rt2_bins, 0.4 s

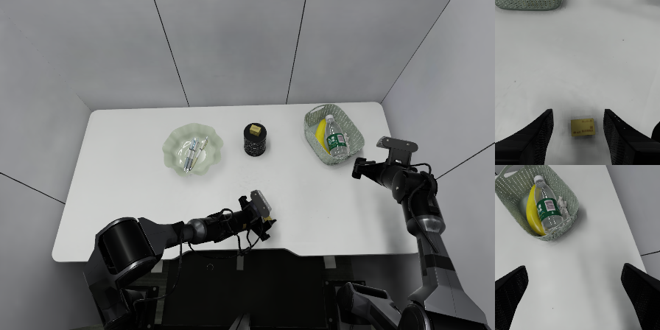R 320 -382 221, 55 -13 -82, -24 -97 0, 100. L 245 -88 60, 34 -63 -70, -88 -48 1, 51. Camera 17 -36 899, 43 1 -90, -2 -100 -2

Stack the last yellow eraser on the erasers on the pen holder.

0 128 128 128 128 128 128 0 126 128 124 130 130 126 123
